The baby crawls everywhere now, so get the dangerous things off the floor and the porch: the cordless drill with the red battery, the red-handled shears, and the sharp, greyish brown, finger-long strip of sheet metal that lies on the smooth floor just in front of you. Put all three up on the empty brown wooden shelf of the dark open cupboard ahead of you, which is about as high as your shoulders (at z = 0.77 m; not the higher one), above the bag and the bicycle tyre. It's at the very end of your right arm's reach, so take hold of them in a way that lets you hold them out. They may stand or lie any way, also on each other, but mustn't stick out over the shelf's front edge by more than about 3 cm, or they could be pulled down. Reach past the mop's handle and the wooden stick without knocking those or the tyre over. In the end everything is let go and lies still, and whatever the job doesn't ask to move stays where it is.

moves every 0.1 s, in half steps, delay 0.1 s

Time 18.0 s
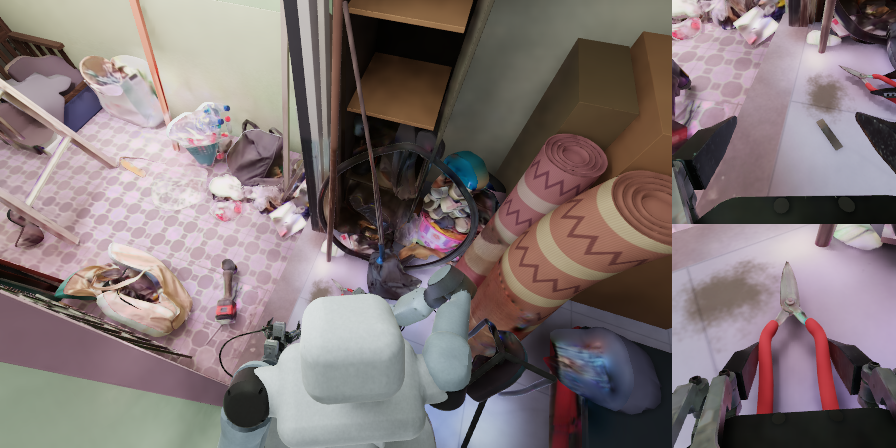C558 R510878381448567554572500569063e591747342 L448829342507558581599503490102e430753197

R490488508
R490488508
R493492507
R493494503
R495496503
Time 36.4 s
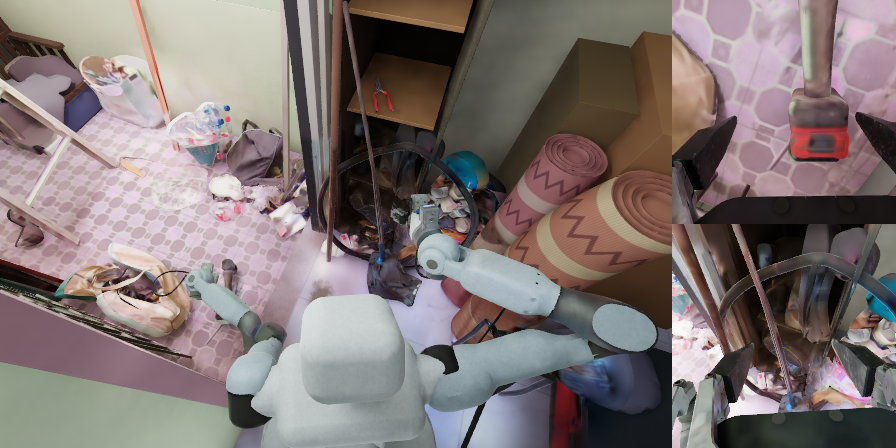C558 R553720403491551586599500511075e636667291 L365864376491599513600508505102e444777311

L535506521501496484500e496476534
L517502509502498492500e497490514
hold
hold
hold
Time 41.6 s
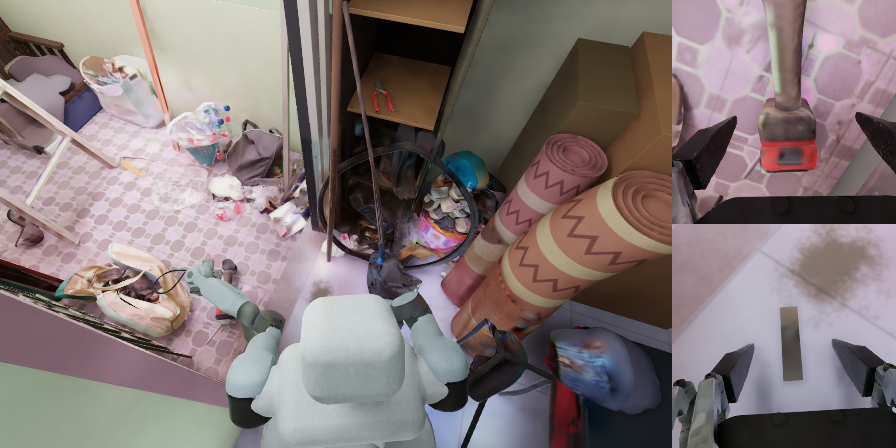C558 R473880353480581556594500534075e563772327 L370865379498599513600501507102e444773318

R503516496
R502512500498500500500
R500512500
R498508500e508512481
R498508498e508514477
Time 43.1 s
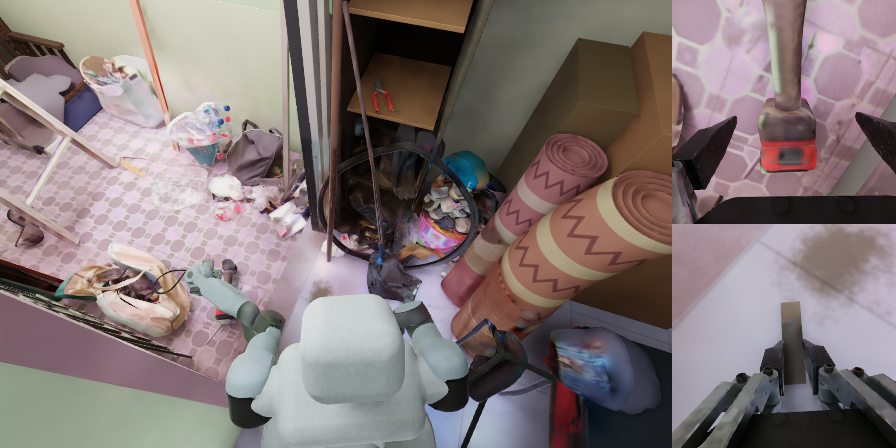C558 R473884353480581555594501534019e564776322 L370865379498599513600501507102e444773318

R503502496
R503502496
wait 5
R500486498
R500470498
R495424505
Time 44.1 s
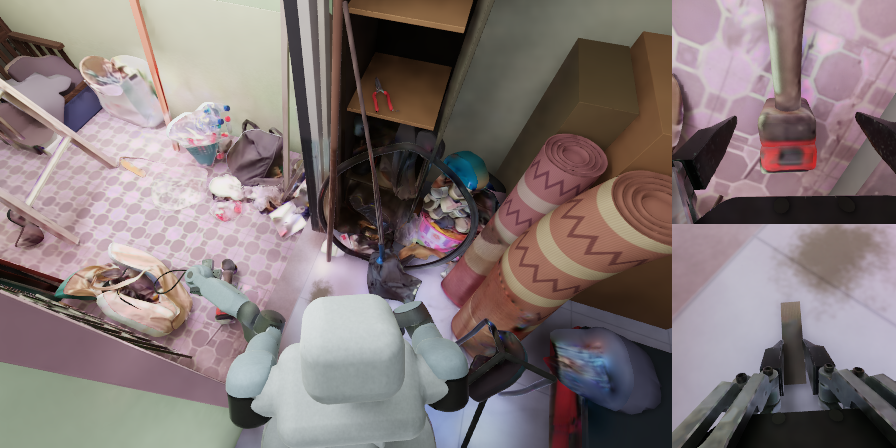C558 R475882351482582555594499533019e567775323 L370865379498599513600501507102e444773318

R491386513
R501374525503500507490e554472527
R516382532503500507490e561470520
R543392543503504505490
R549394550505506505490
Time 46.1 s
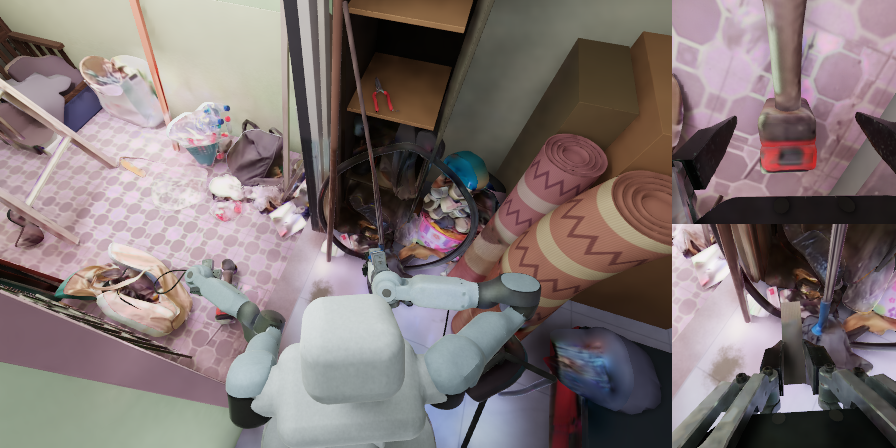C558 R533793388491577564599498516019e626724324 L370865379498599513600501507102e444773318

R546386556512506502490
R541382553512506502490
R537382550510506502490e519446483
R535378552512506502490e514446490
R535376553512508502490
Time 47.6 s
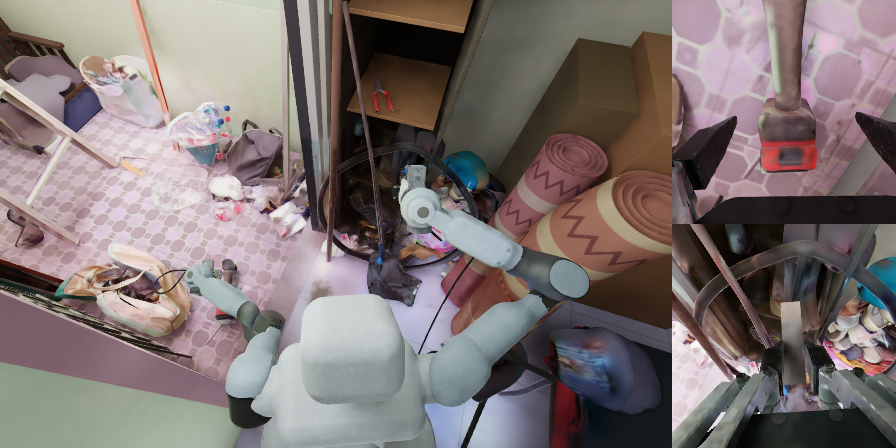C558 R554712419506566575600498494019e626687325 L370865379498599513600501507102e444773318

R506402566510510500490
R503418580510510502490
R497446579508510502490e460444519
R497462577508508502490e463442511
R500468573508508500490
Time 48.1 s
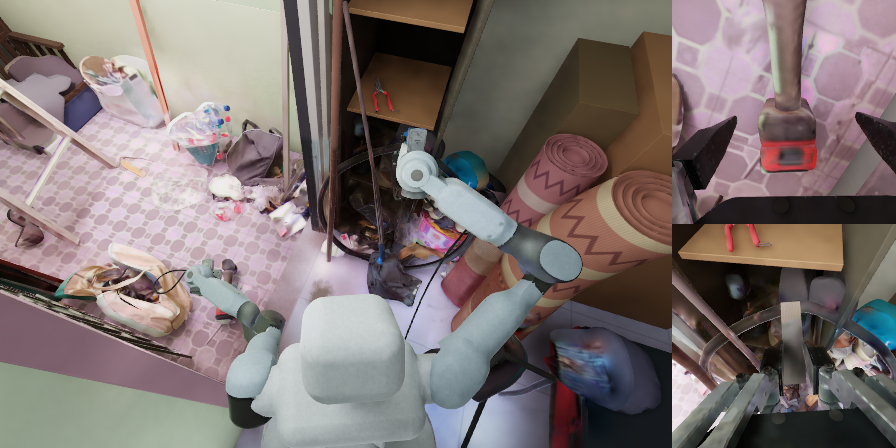C558 R554697437511562578599499487019e617675331 L370865379498599513600501507102e444773318

R501478547506506501490
R497484546504504501490e472468509
R498484563504504501490e463462511
R502478574506506499490
R504480552506506499490
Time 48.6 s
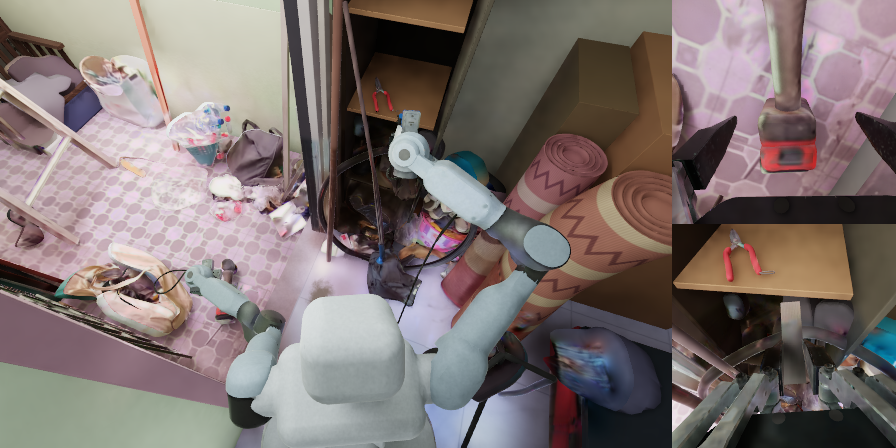C558 R554695450514560579598499483019e610668334 L370865379498599513600501507102e444773318

R500490551
R500490565e462484519
R502492574502504500490e455484522
R507486550
R505490550
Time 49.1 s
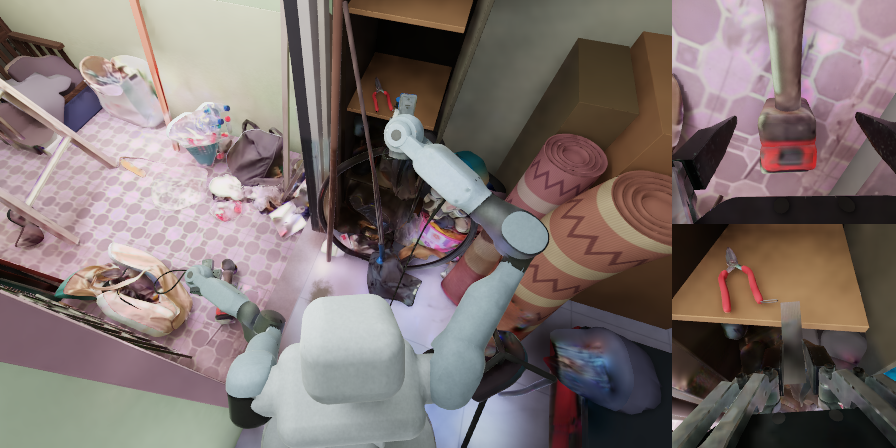C558 R554695466517559579598499479019e599666341 L370865379498599513600501507102e444773318

R506494564
R508498573
R509494551e465490512
R509494551e459488512
R508488565
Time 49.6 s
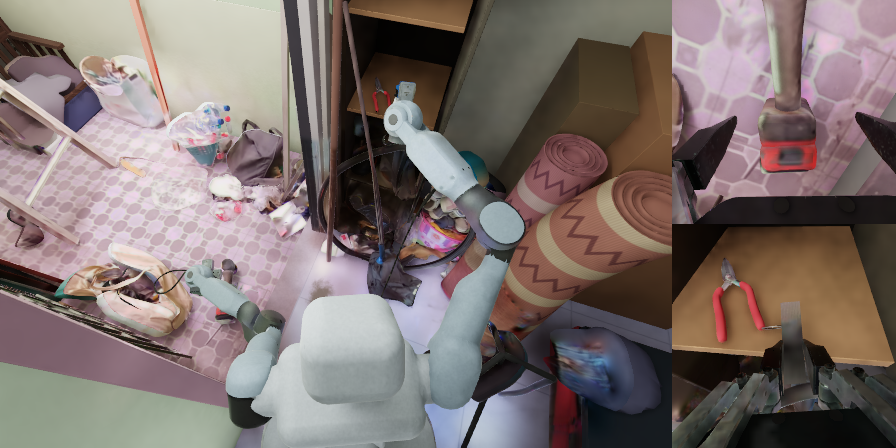C558 R556696481516559579598500480019e589667346 L370865379498599513600501507102e444773318

R510492573
R511496551
R512498545
R507498548e442506517
R506502544e436508516
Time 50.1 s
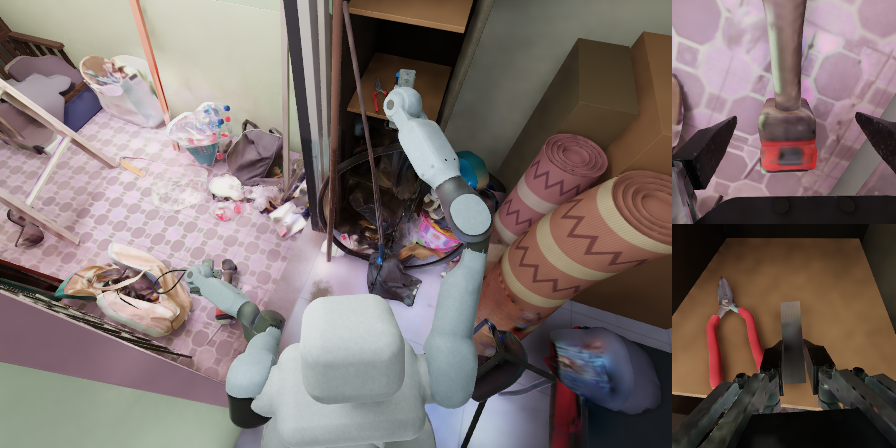C558 R556697495516559579598500480019e575668351 L370865379498599513600501507102e444773318

R511496537
R514492525
R514496513
R511500504
R500504502e516508501
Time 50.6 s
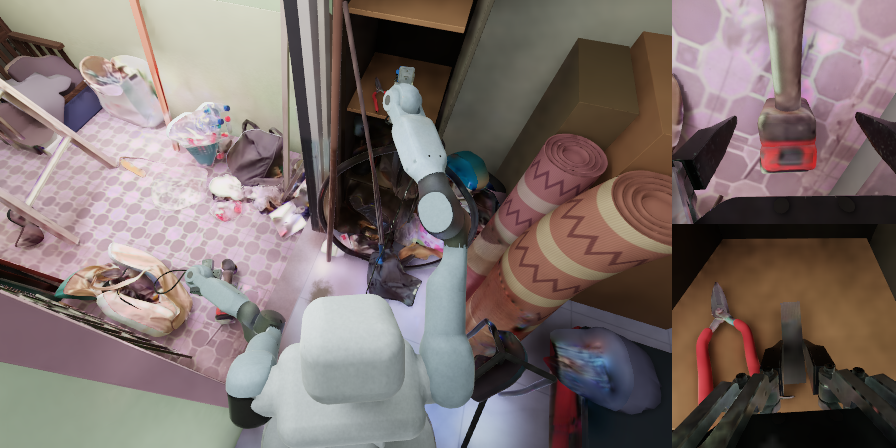C558 R559699500517558579598500479019e565669353 L370865379498599513600501507102e444773318

R494508501e518508501
R485512501501498506490
R489506502
R492504500
R492506500
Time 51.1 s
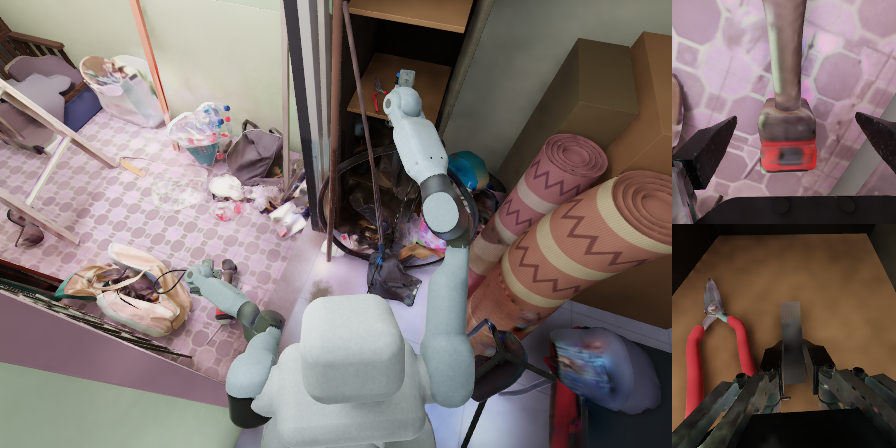C558 R559702500517558580598500478019e567671354 L370865379498599513600501507102e444773318

R492506500
R492506498
R492506498
R492506498
R490504498
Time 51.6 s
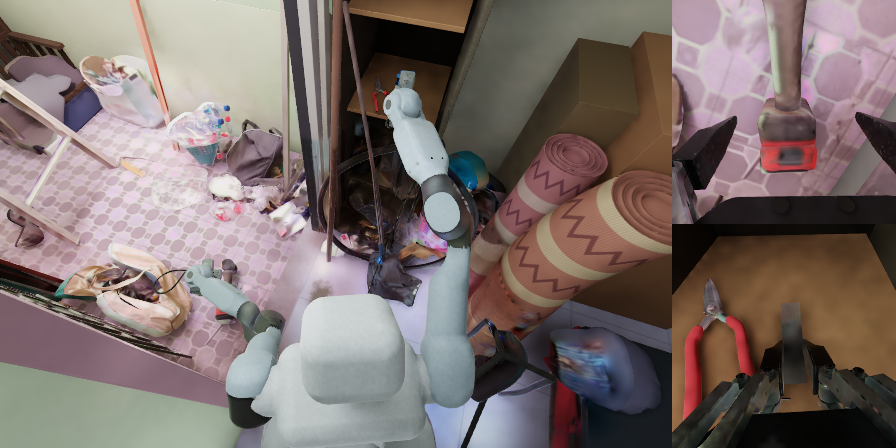C558 R559702500517558580598501478019e567671354 L370865379498599513600501507102e444773318

R490504498
R492502498
R492502498
R492502500
R494502501
hold
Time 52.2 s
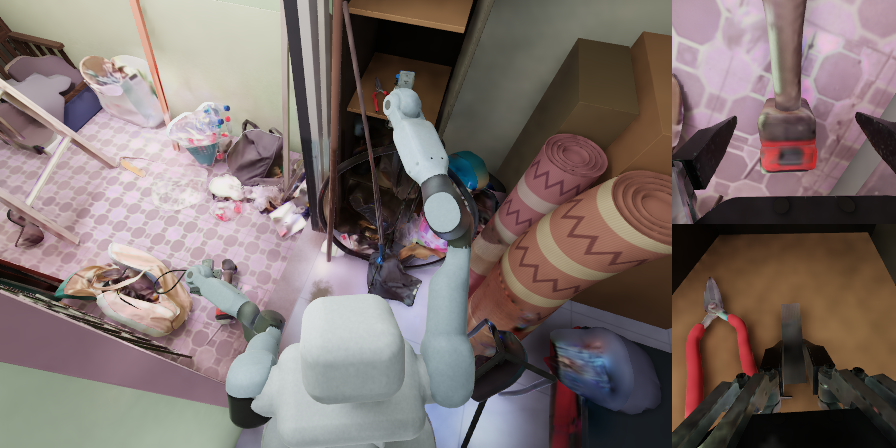C558 R558703500517558580598500479019e567671354 L370865379498599513600501507102e444773318

hold
hold
R500500500500500500514
R500500500500500500514
R500498500500500500511
R502490500
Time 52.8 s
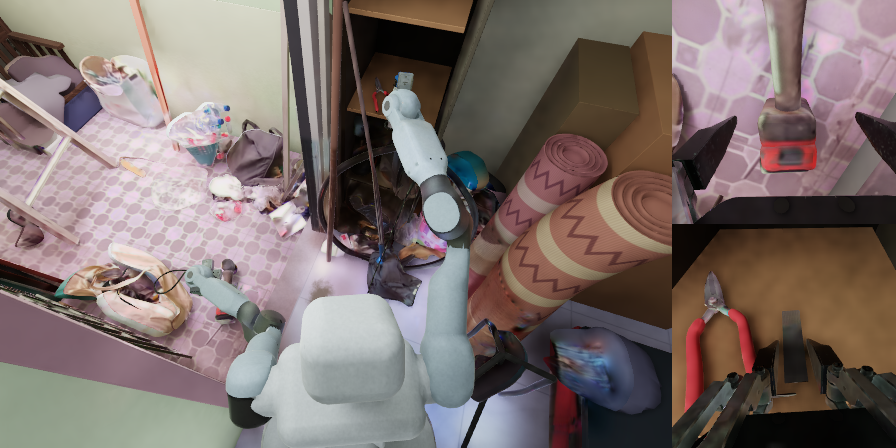C558 R558704500516559579598500480030e567671354 L370865379498599513600501507102e444773318

R504488501
R504490501
R504494501
R501466476
R495436450
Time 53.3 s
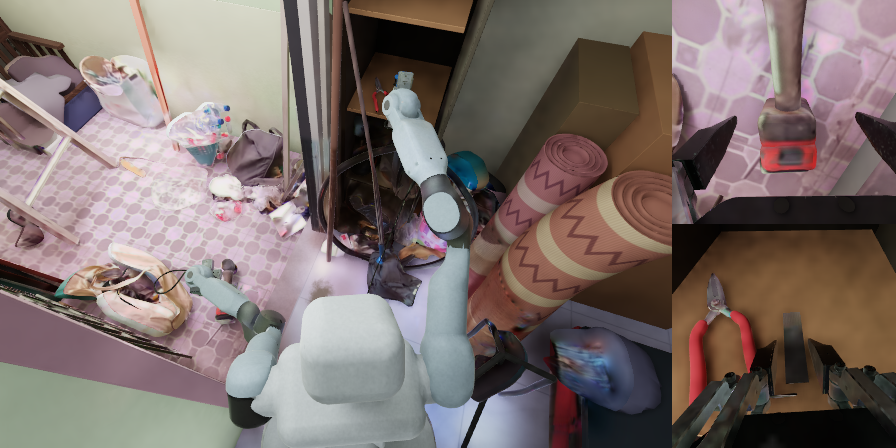C558 R558702499517559579598500479031e570668352 L370865379498599513600501507102e444773318

R486444434
R479478429
R480502425
R483502452
R483500452e545496480
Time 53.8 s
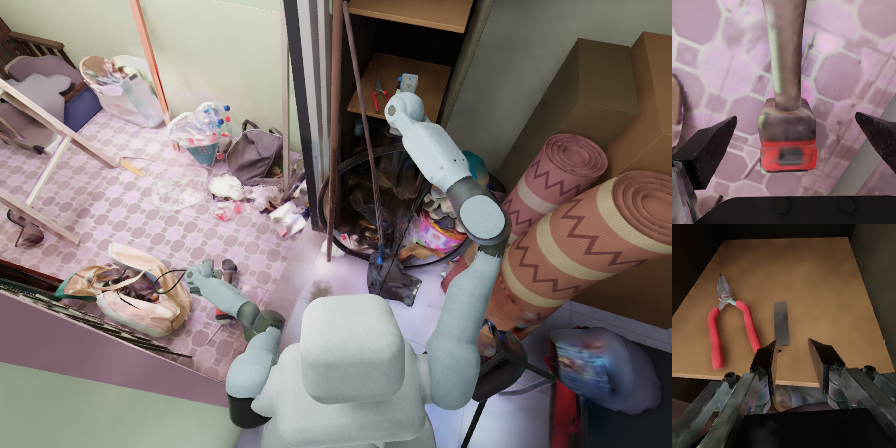C558 R557694483517558580598501479031e585659343 L370865379498599513600501507102e444773318

R488500437e556498474
R484496426
R480498453
R485500452
R494502436
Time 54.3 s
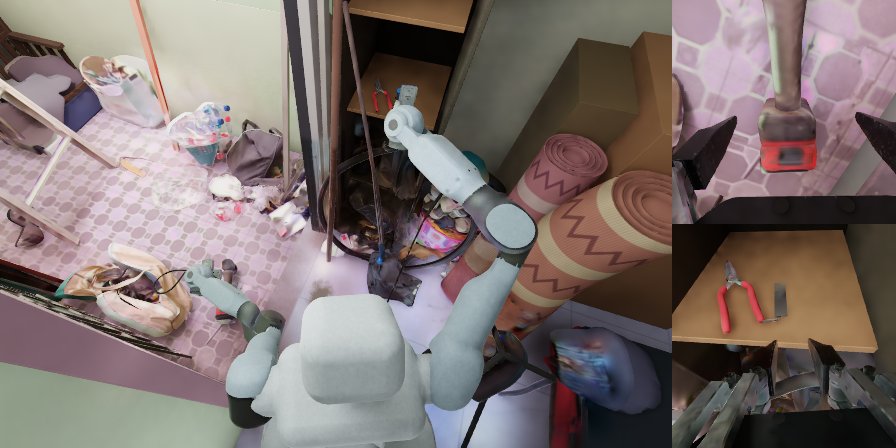C558 R555694470517558580598501479031e595657337 L370865379498599513600501507102e444773318

R492498425e552506471
R489500453e533514488
R486504455500496500540
R494510438500498500540
R494506426500498500540
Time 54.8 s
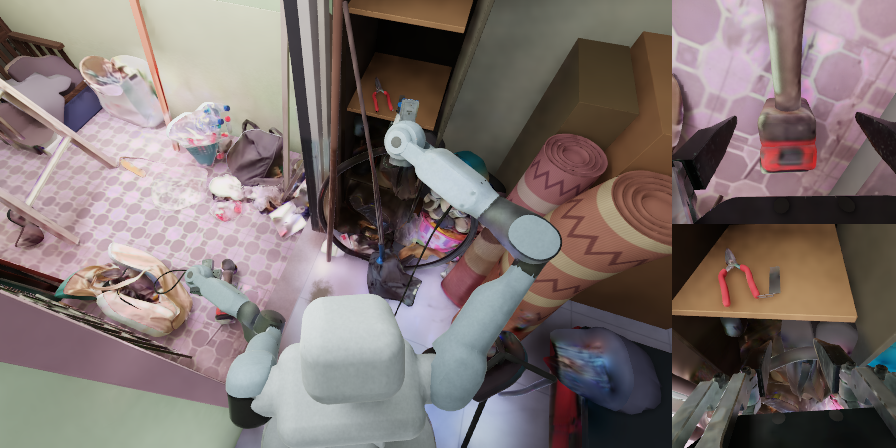C558 R555694457517558580598501479051e604658332 L370865379498599513600501507102e444773318

R494508424500498498527
R496510424500498498516e540514473
R496514424498498500507e540516473
R492510456
R497510455
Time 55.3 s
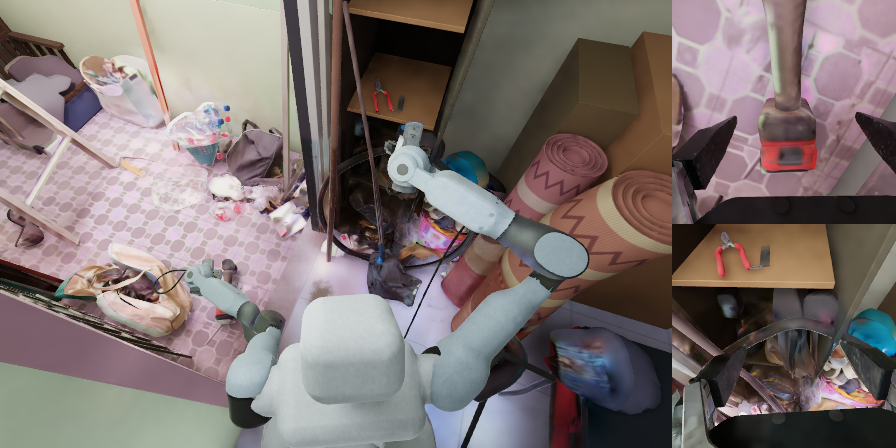C558 R555696438517558580598500479087e614660324 L370865379498599513600501507102e444773318

R503514440
R502516427
R497510455
R496516456
R499528443
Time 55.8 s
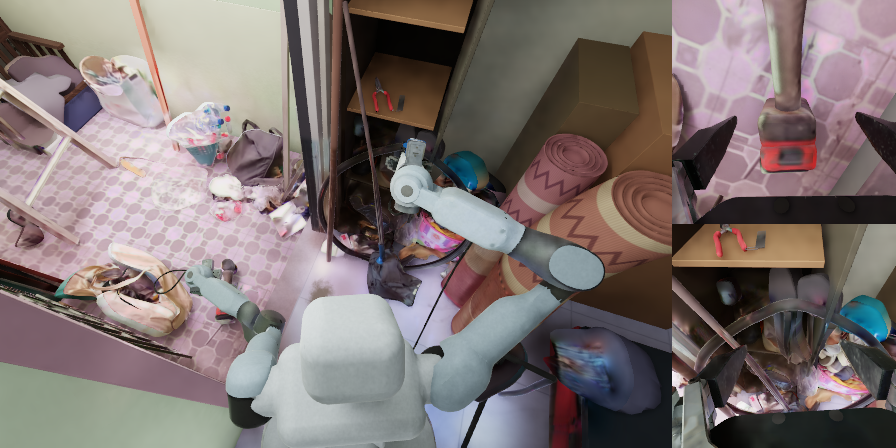C558 R556699425517558580598501479087e620661319 L370865379498599513600501507102e444773318

R498534435e523498468
R495544440e518496471
R496550444
R496552448
R496534467
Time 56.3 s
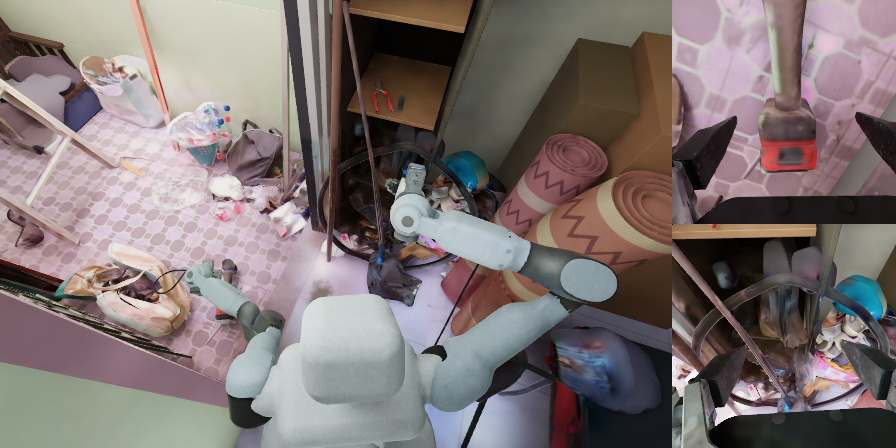C558 R555709411517558580598501479087e623662314 L370865379498599513600501507102e444773318

R497530475
R498532477e500490488
R499534475e498486487
R500524480
R499520484
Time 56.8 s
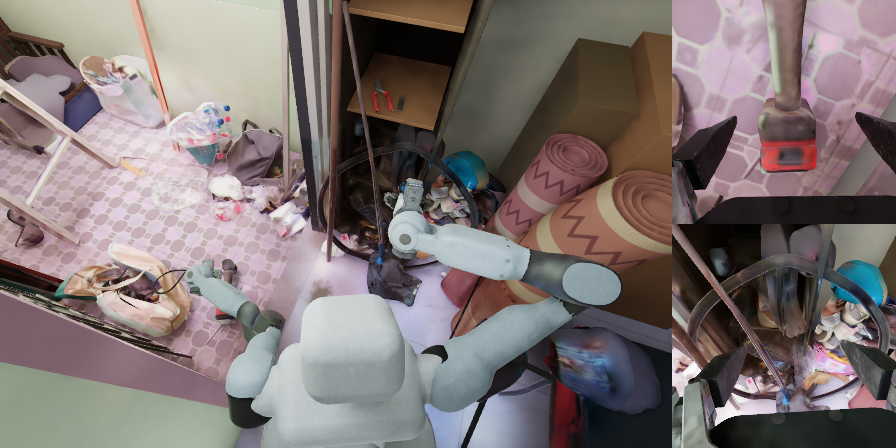C558 R555715406517558580598501479087e624661312 L370865379498599513600501507102e444773318

R499518485
R500516488
R500516490e496484491
R500514492e494482489
R502510492
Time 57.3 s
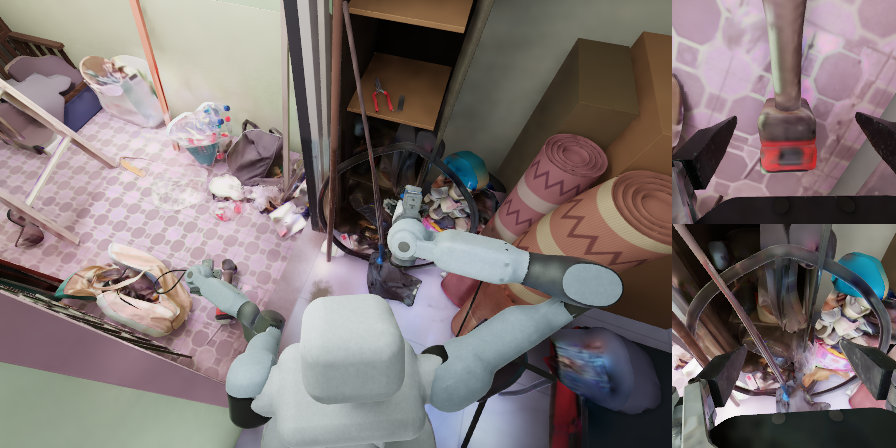C558 R554718404516558580598501479087e624660311 L370865379498599513600501507102e444773318

R500512492
R499510494
R501506496
R500506498e497492495
R500504498e497492495
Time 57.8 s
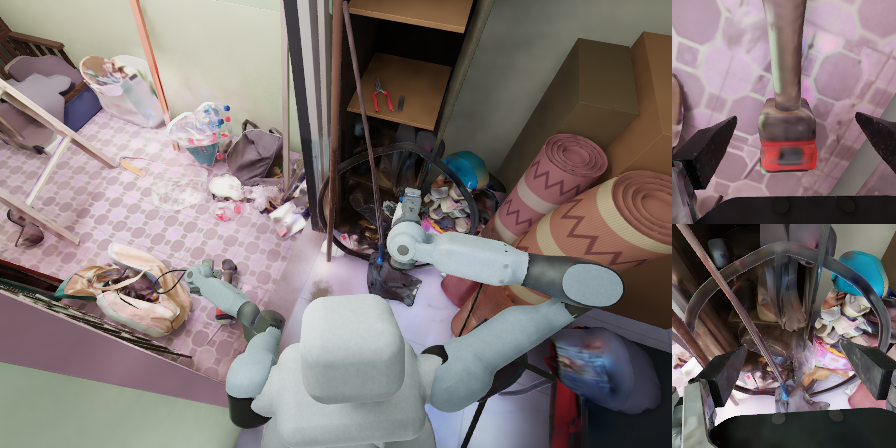C558 R554720403516558580598501479087e624659311 L370865379498599513600501507102e443773318

hold
hold
hold
L495528507500498500490
L491558515500496500490
L500560512498496498493
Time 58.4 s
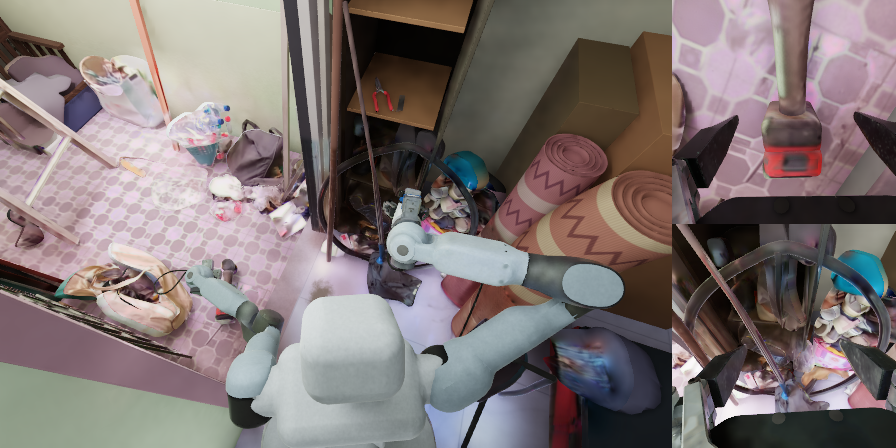C558 R554720402517558580598500479087e623658310 L368868380497599513600502508097e442772318

L508554510
L506546509
L505542507e475480515
L507526507e484482517
L510518510
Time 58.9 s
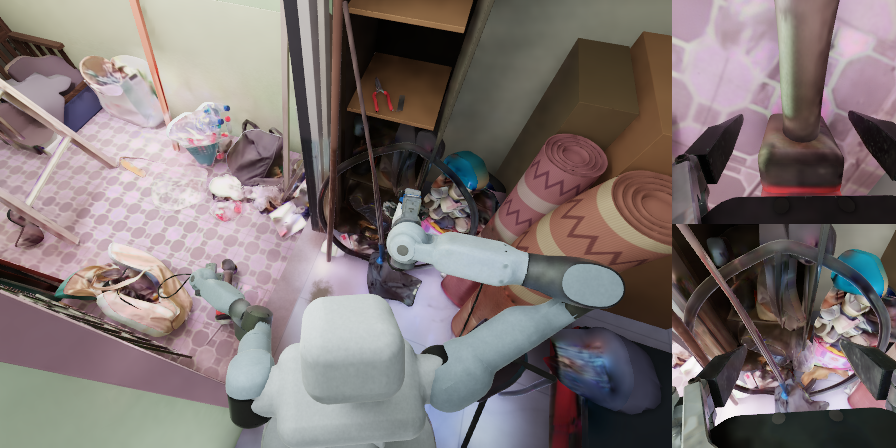C558 R554720402517558580598500479087e623658310 L368881382497599512600501509092e434768320

L503520507
L502520502
L505516505
L505514505
L501514504
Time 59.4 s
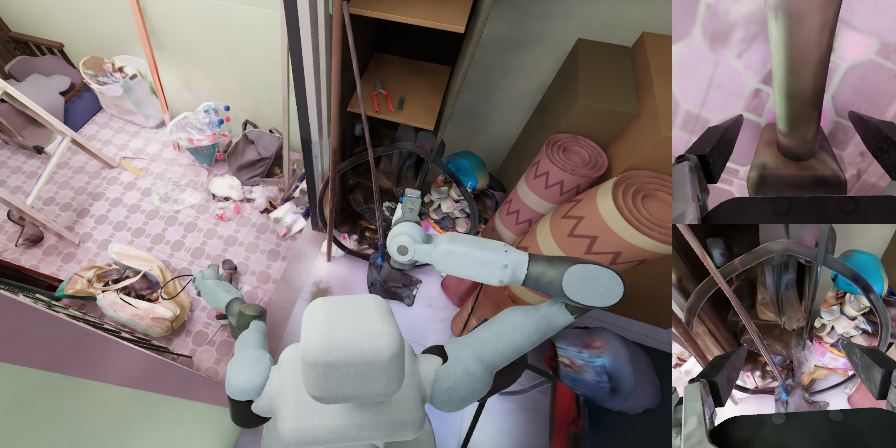C558 R554720402517558580598500479087e623658310 L368885382498599512600501509092e430766321

L501514504
L503512505
L505506505500500498460
L504500503502500498460e502494509
L502498502502500500460e507496507
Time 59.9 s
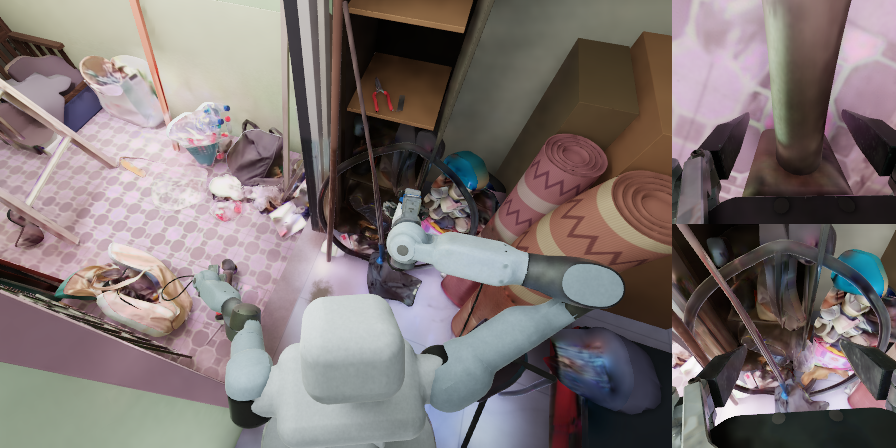C558 R554720402517558580598500479087e623658310 L368887382498599512600501508063e426765321

L503498505502498498460
L502498502500500500460
L504500503500500500460
L504500503500500500460
L502500502500500500460
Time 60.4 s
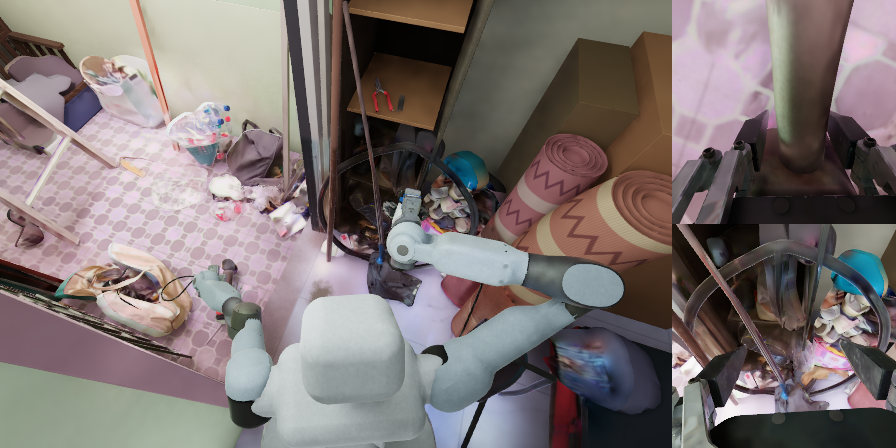C558 R554720402517558580598500479087e623658310 L368887383498599513600501510049e427765322

hold
hold
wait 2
L502494502
L502488500
L498474502
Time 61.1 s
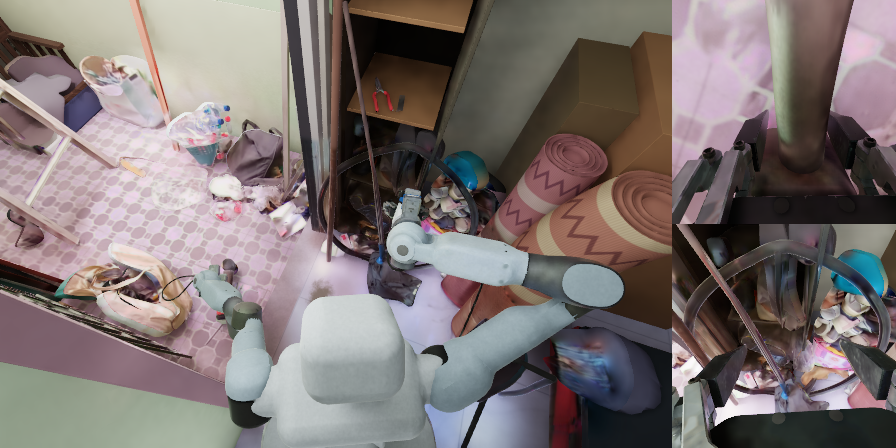C558 R554720402517558580598500479087e623658310 L370887383499599513600500509049e429765322

L482462499
L469438500
L467422502501496506490
L473400511503496507490e552484528
L480384519503498507490e554476537
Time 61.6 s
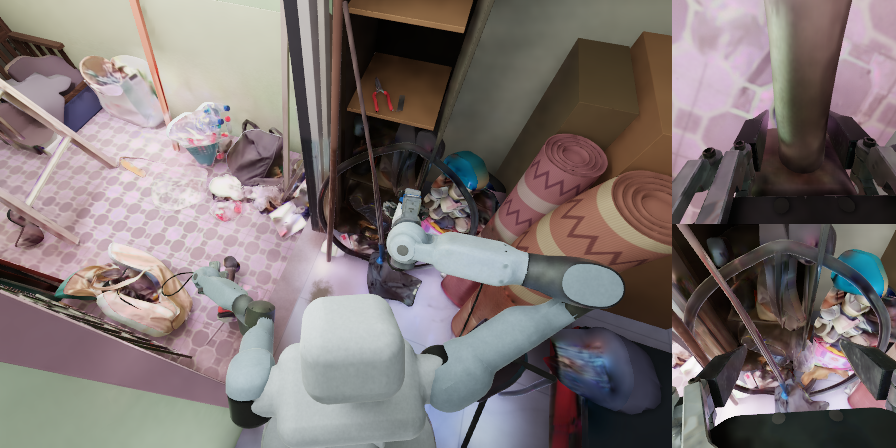C558 R554720402517558580598500479087e623658310 L373875382500599511600499507048e439766324

L477416522505496505490
L471458515505496505490
L472486497
L478488498
L478486500
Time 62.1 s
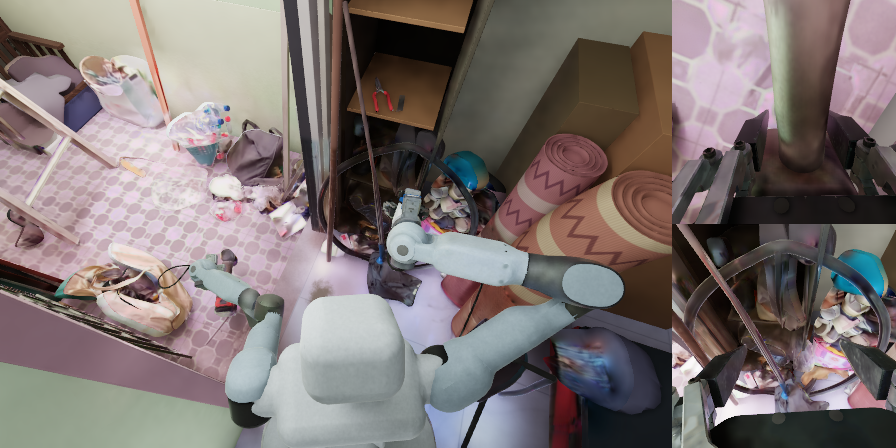C558 R554720402517558580598500479087e623658310 L373866385500599513600499508048e445764328

L478486500
L482488501
L489492502
L497494504
L499496504
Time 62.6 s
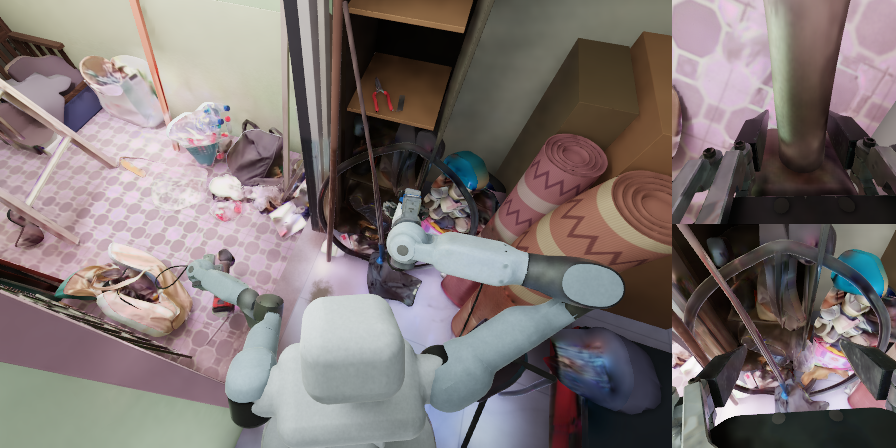C558 R554720402517558580598500479087e623658310 L370865385498599513600500509048e444764328

hold
hold
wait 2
L498500500e498502498
L489500496501500504490e499506494
L473500491503498507490e501516486
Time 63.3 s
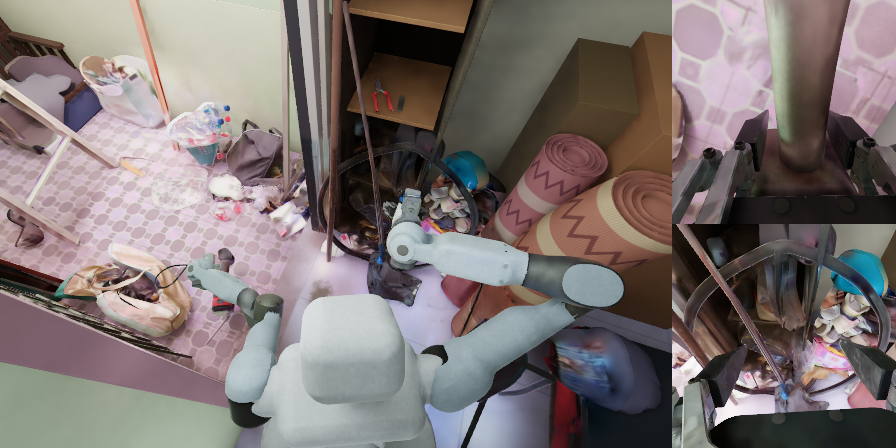C558 R554720402517558580598500479087e623658310 L370864386498599514600501509048e444765327

L460498484504498511490e501524476
L448490484507500516490e502532468
L440482484510502520490e504538458
L439474488514504521490e505542452
L445466498516508523490e505544444
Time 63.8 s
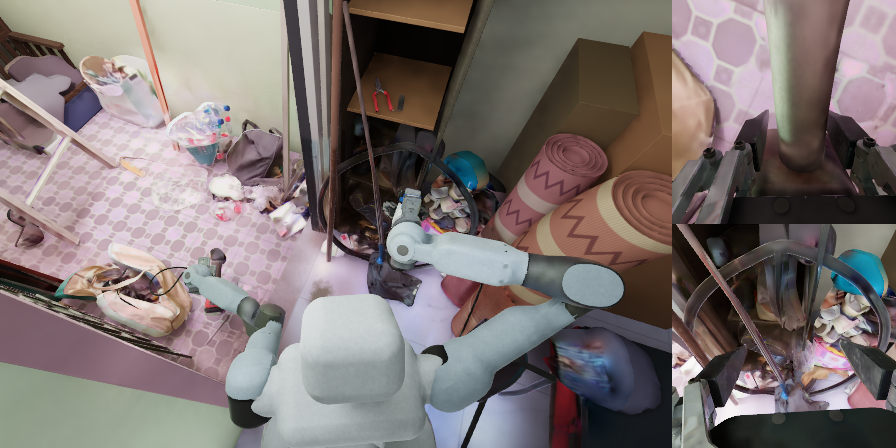C558 R554720402517558580598500479087e623658310 L359861385486596524599512509048e445772319

L453454509517510526490e504546438
L467444522522514525490e505546430
L487436534526520525490e505544423
L512428545528524524490e506542418
L543422553529528520490e505540411
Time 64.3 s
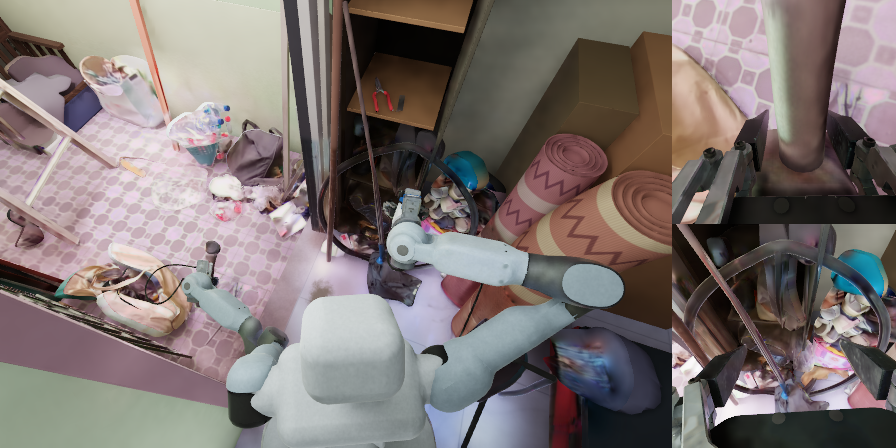C558 R554720402517558580598500479087e623658310 L356848393474584547596529500048e446782301

L580418562531532516490e506536407
L612416562534536513490e506530403
L646416557535538507490e507526401
L680416547535540499490e507520401
L706416531534542492490e509514402
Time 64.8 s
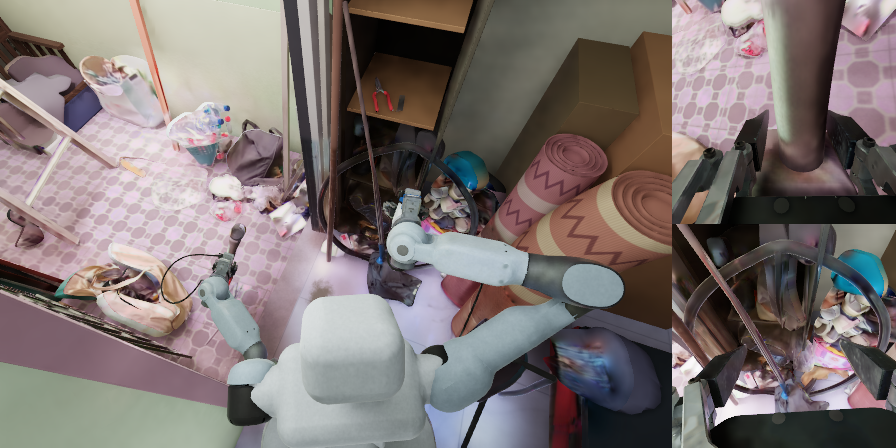C558 R554720402517558580598500479087e623658310 L389829409491565576592535481048e447789278

L722414512535542486490e508508404
L730412491534540480490e508504404
L734410472529538475490e508498408
L725406454526536470490e506494414
L709398442526534468490e507490420
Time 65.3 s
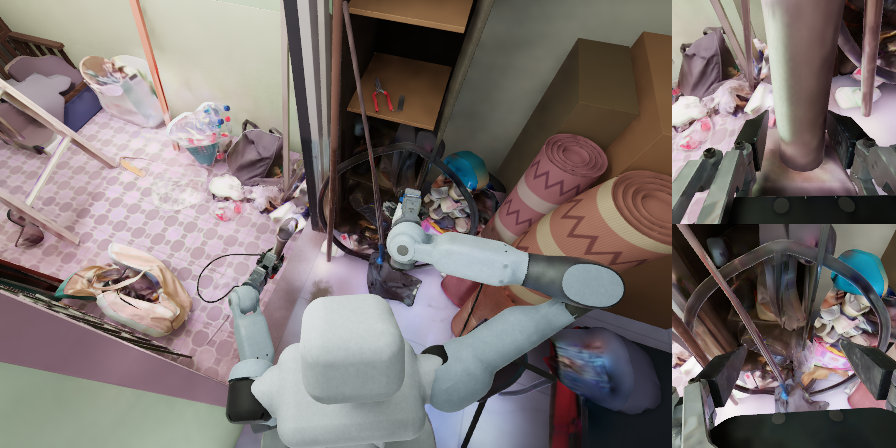C558 R554720402517558580598500479087e623658310 L448810406532541586587524457048e449790256

L686398434523528466490e506488426
L660400431519524465490e507486434
L636402430517522467490e505486442
L608408437514516470490e506486450
L581420448511512476490e506488460
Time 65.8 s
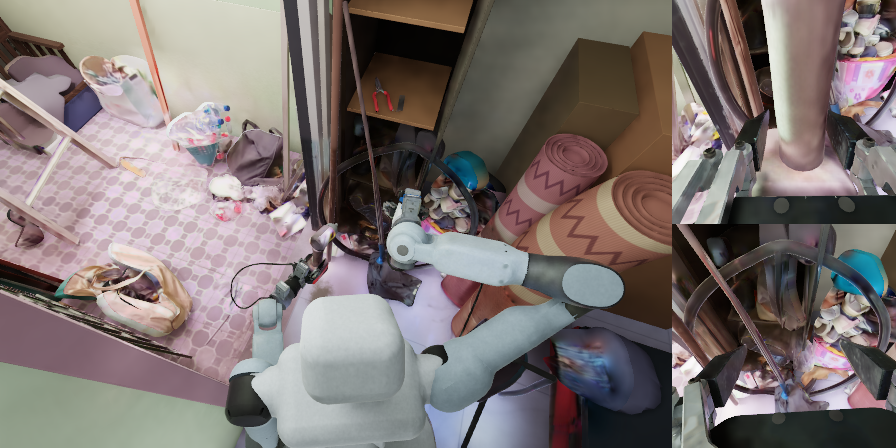C558 R554720402517558580598500479087e623658310 L487790390558517580580505441048e450787241

L556436462508508481490e505490473
L531452477507504487490e505494483
L512468490507500493490e504498491
L500476498507500497490
L500478500
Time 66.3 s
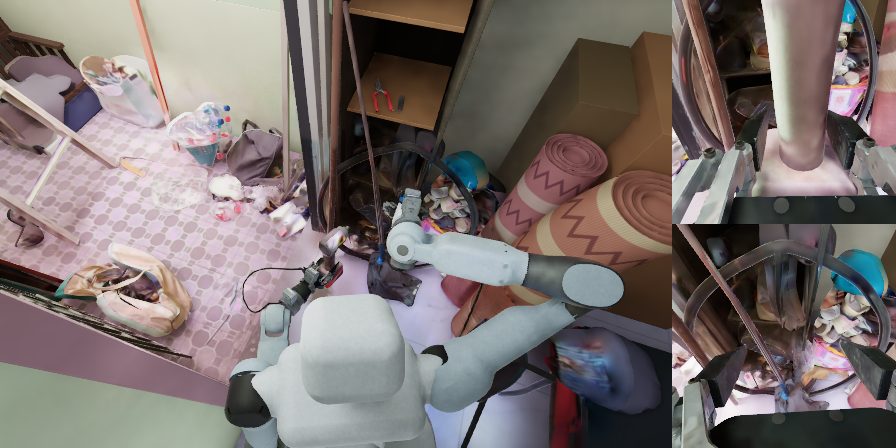C558 R554720402517558580598500479087e623658310 L495784385562511578578501438048e450786236

L500478500
L498478502505498495490
L498478500505498495490
L498484500
L500490500
